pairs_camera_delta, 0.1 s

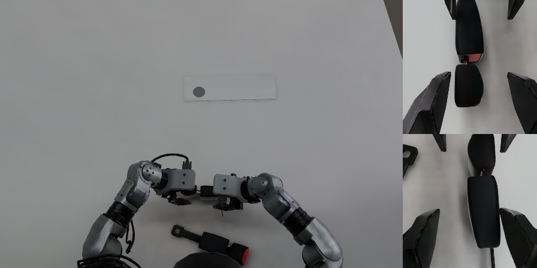R 43 166 969, -67 25 70, 9 -91 40, 54. L -33 157 969, 63 37 68, -10 91 -40, 55. Camera 1020, 0 -39 -92

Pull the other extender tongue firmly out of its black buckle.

R: position x=-3 y=-10 z=-2 rotation rx=+1.0 ry=-0.3 rz=-0.8 grip=+1 | L: position x=-3 y=-7 z=-1 rotation rx=+0.5 ry=-0.5 rz=-0.6 grip=-1
